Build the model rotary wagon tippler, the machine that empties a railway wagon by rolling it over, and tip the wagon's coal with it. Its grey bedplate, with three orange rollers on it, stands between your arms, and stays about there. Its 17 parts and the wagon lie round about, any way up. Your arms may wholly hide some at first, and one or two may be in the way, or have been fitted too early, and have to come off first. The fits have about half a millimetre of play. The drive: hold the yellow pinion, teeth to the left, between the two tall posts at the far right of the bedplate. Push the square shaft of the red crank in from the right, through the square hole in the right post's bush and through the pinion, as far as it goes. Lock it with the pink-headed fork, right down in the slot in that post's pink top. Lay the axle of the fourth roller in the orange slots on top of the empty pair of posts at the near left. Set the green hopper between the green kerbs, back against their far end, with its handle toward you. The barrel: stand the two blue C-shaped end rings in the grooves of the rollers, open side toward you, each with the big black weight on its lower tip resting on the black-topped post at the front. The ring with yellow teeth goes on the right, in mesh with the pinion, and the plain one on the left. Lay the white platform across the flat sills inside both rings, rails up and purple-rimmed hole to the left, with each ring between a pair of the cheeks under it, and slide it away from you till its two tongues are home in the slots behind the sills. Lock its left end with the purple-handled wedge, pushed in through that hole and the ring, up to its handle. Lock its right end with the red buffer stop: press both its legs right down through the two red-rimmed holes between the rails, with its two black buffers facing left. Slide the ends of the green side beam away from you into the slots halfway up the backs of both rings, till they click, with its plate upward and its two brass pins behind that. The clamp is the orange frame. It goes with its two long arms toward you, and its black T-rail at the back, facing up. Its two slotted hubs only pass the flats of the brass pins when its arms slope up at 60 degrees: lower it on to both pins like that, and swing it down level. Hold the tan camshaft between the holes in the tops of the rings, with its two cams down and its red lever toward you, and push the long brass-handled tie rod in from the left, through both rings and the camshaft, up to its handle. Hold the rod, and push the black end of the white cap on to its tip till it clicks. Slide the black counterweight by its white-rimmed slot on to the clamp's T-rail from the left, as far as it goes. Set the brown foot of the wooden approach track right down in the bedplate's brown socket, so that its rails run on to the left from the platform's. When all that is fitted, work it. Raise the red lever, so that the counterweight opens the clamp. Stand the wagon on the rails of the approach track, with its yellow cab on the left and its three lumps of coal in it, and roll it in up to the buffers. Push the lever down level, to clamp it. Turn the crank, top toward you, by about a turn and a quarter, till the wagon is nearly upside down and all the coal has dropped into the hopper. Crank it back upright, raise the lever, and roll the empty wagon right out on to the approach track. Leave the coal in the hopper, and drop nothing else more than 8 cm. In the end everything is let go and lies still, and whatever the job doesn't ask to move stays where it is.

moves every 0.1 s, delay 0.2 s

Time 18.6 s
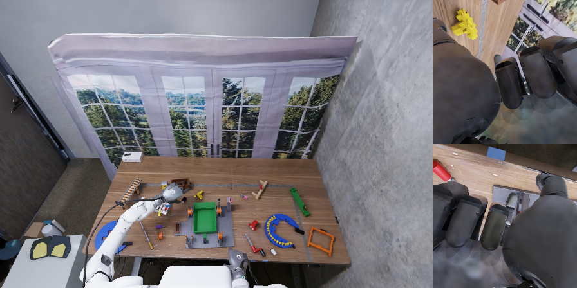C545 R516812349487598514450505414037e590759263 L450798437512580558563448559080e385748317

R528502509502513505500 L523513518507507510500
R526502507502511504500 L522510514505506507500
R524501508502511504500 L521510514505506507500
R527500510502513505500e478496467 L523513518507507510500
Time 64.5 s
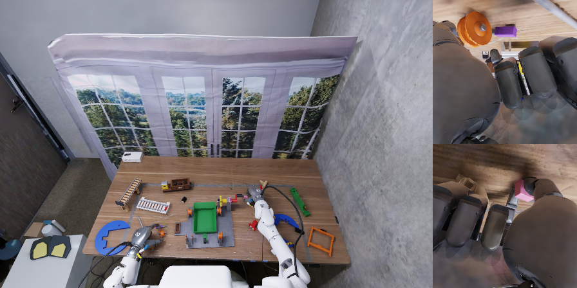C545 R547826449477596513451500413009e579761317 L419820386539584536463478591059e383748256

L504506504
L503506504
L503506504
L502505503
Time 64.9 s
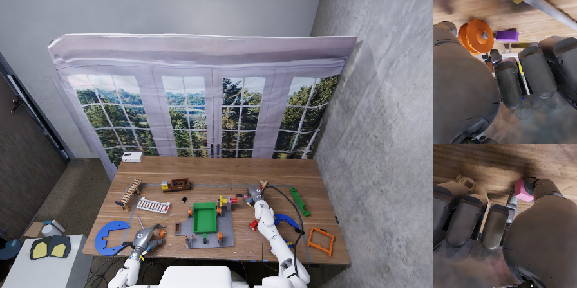C545 R547826449477596513451500413009e579761317 L420822386538584539463475589059e385750257

L502501503500500499460
L502500502500500499460
L501500501500500500467
L501500501501500500471
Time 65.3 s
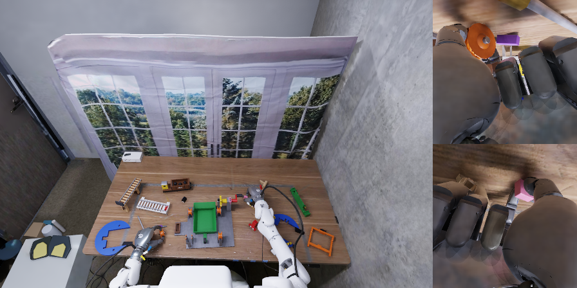C545 R547826449477596513451500413009e579761317 L420824387538584539462475589034e386752258

L501499501501500500471
L501499501500500500471
hold
hold
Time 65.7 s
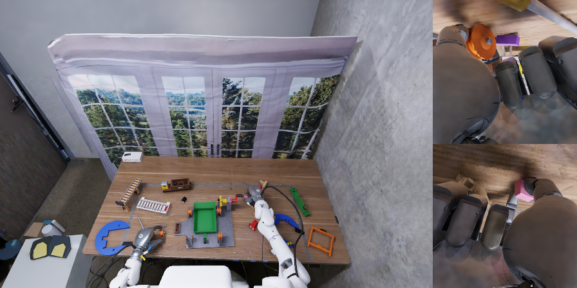C545 R547826449477596513451500413009e579761317 L421824387538584539462475589032e386752258

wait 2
L500500500500500500532
L500500500500500500532
L500500500500500500526
L500500500500500500505
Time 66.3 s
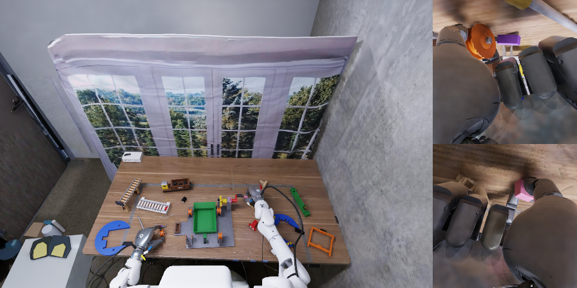C545 R547826449477596513451500413009e579761317 L421824387538584539462475589044e386752258

hold
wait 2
L497493497
L494486494
L493482492
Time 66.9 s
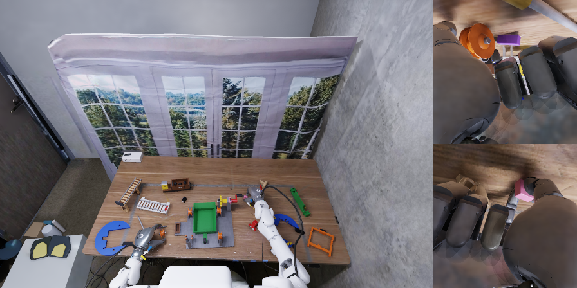C545 R547826449477596513451500413009e579761317 L421823387538584540462475589059e386751257

L495482493
L496481494
L496481494
L497489496
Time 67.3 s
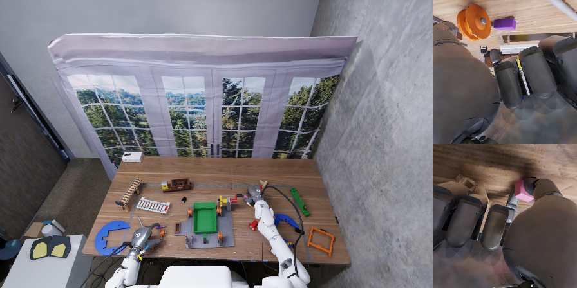C545 R547826449477596513451500413009e579761317 L419816386538583540462475589059e383747254

L498497498
L499502498
L500502498
L500502498
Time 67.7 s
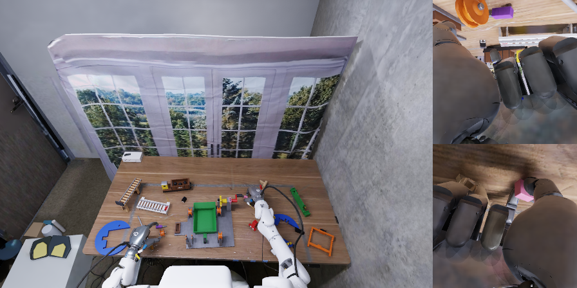C545 R547826449477596513451500413009e579761317 L418812385538583540462475589059e382745252

L500502498
L500501498
hold
hold
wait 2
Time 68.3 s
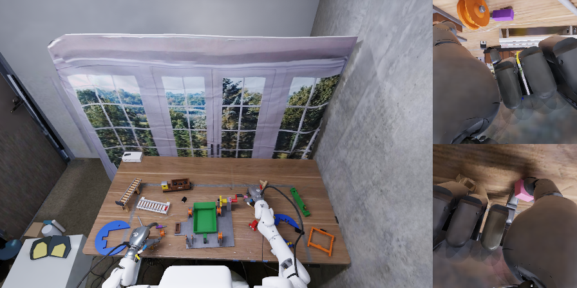C545 R547826449477596513451500413009e579761317 L418812384538584539462475589059e382745252

L501510502501502500500
L503518504501504500500
L503519505500504500500
L503515505
L503512505501502500500
L504510504
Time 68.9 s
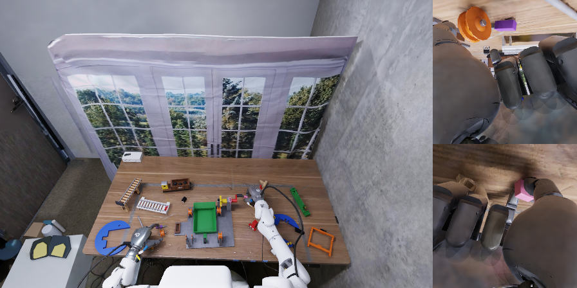C545 R547826449477596513451500413009e579761317 L418818385540584538466475591059e382747256

L504508504
L504506503
L505505503
L505506504
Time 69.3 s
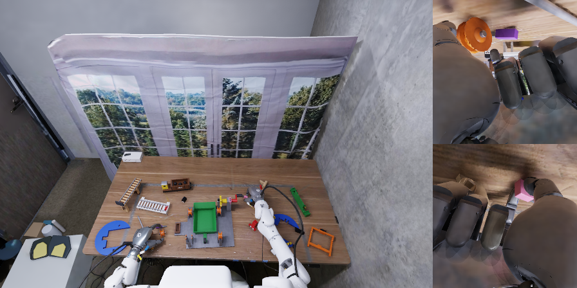C545 R547826449477596513451500413009e579761317 L419822387540583538467475591059e383749259

L504505504
L503503502500501500460
L502500501500501500460
L501500501501501500468
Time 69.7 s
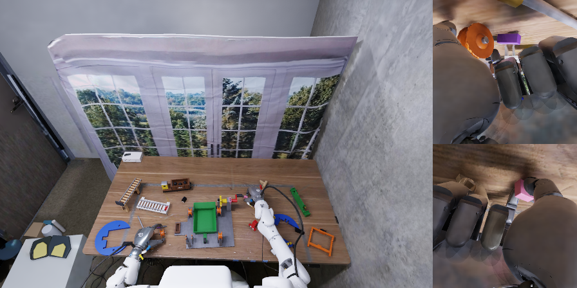C545 R547826449477596513451500413009e579761317 L421824388540583538467475591047e384751260

L501500501501500500475
L501500501500500500475
L501500500500500500475
hold
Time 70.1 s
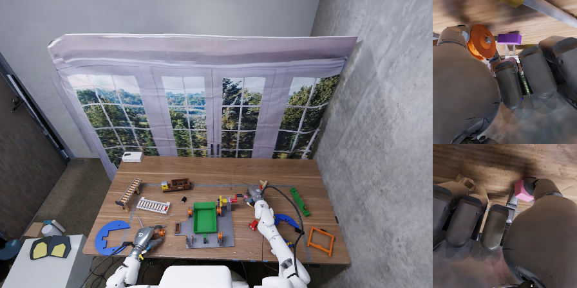C545 R547826449477596513451500413009e579761317 L421824388540583538468474591029e384751261

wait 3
L500500500500500500536
L500500500500500500536
L500500500500500500528
L500500500500500500505
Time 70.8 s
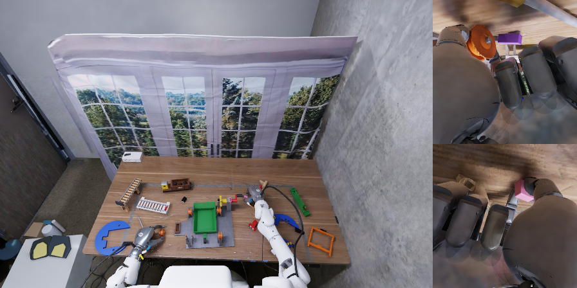C545 R547826449477596513451500413009e579761317 L421824388540583538468474591043e384751261

hold
hold
hold
L497492497
L494485494
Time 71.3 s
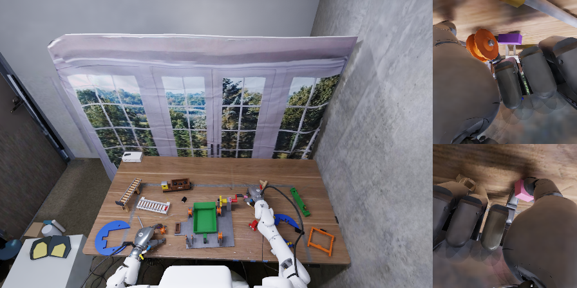C545 R547826449477596513451500413009e579761317 L421824388540583538468474591059e384751260

L492481494
L493481495
L494480496
L495480495
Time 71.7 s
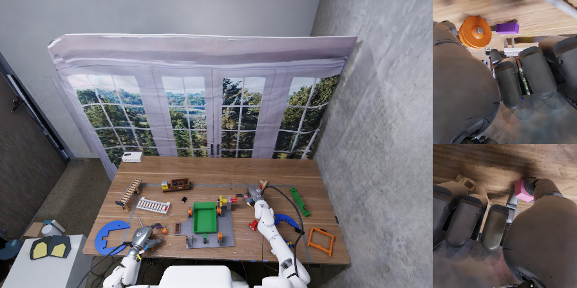C545 R547826449477596513451500413009e579761317 L419818386541583538468474591059e382747258

L496488497
L498496499
hold
hold
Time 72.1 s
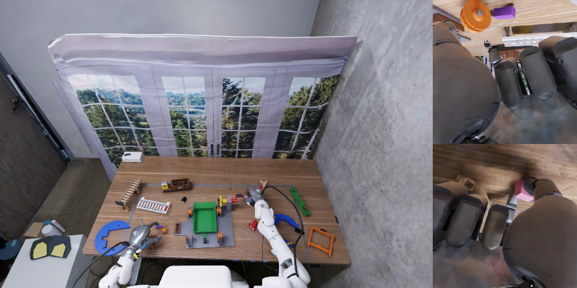C545 R547826449477596513451500413009e579761317 L418812385540583538468474591059e380744255

hold
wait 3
L501499501500506505480
L503497502500513510480
L502495504501515512494
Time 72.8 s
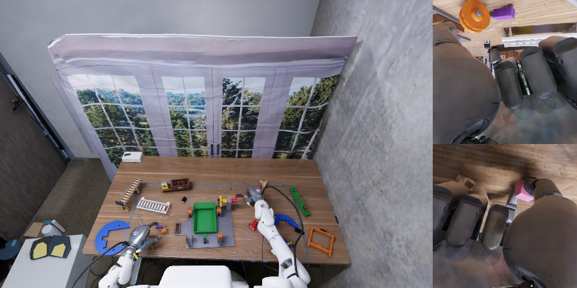C545 R547826449477596513451500413009e579761317 L418812385540584537470474592055e379743256

L501495506501515512500
L502496505500515512500
L501496506500515512500
L502496505501515512500
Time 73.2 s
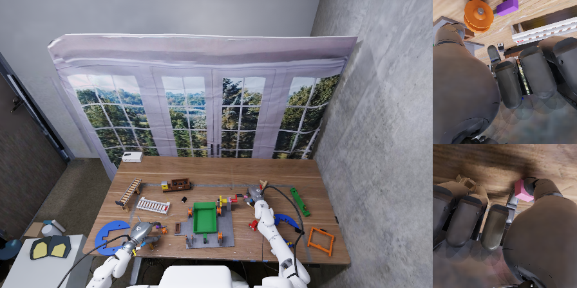C545 R547826449477596513451500413009e579761317 L419811385533590529494471596040e373737263

L502496505501515512500
L503497504500515512500
L502496505500515513500
L502496505501515512500e498498518
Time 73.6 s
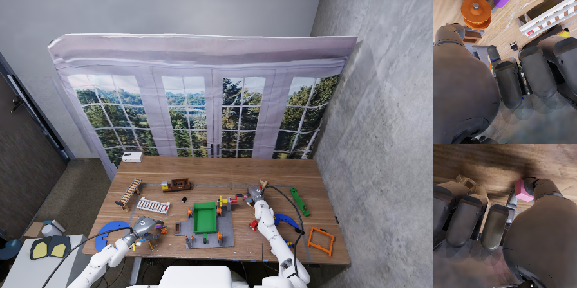C545 R547826449477596513451500413009e579761317 L421810387523595523519472594040e369731272

L503496504501515512500e500504516
L502496505500515512500
L503494506500515512500
L502496506501515512500e502505521
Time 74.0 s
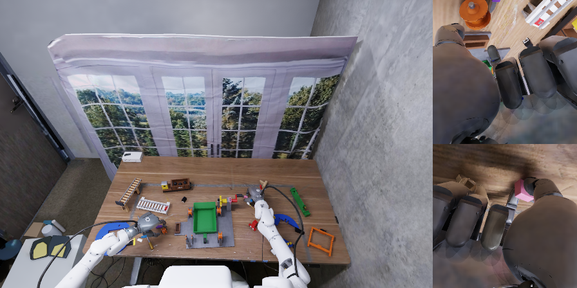C545 R547826449477596513451500413009e579761317 L422809388510598520544478587040e367729280

L503497504500515512500e504512519
L504495506500515511500
L503493509501515511500
L503496506501515512500
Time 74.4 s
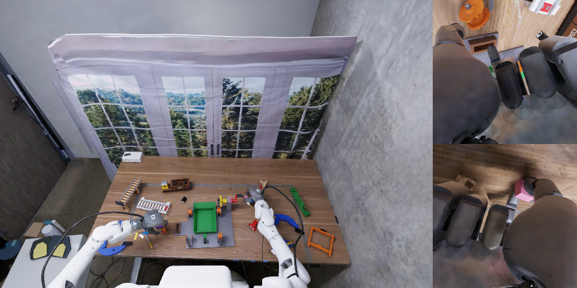C545 R547826449477596513451500413009e579761317 L423808389497598518565488575040e367730289

L503496505501515512500e507510525
L504497504501509507500e506510515
L503497504
hold
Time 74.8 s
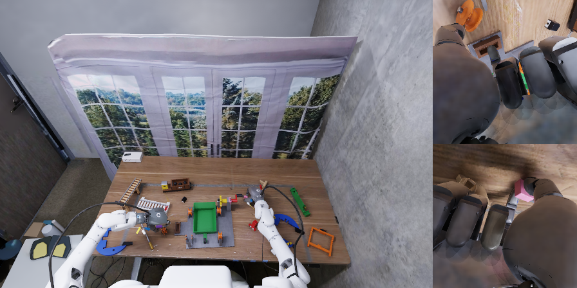C545 R547826449477596513451500413009e579761317 L424806390486597521580499560040e369731298

hold
hold
L499511501
L499520502499501501500
L501521501
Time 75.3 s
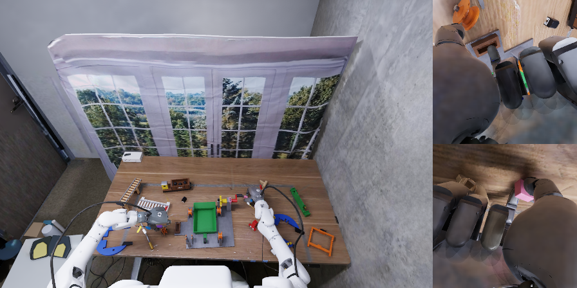C545 R547826449477596513451500413009e579761317 L424807391485596521580499560040e369732300

L501515502
L500513502
L500511501
L500509501
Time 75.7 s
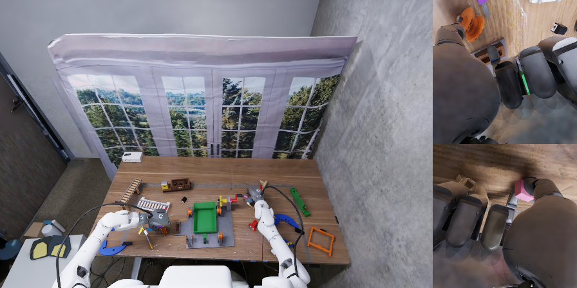C545 R547826449477596513451500413009e579761317 L423814392484596521581501559040e371735301

L500505501
L500504501
L500505502
L500507502
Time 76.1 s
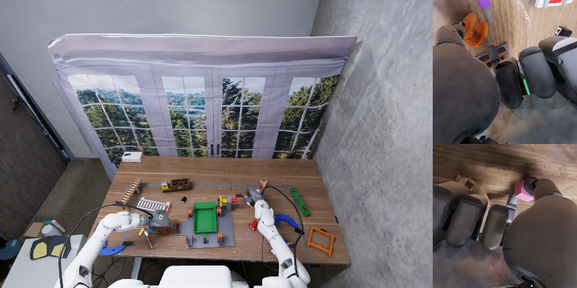C545 R547826449477596513451500413009e579761317 L423817392484597520581501559040e372737302

L500507501
L500505501
L501502501500500500460
L501500501500500500460
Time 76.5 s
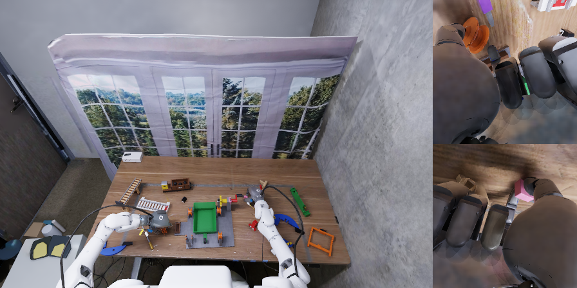C545 R547826449477596513451500413009e579761317 L423820393484597520581501559040e373738303

L501499500500500500486
L501499500500500500486
L501500500500500499486
hold
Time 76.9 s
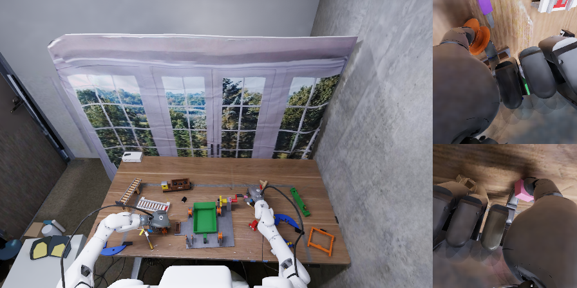C545 R547826449477596513451500413009e579761317 L422820393484596520581501559018e373738303

hold
hold
hold
R500483500 L500483500
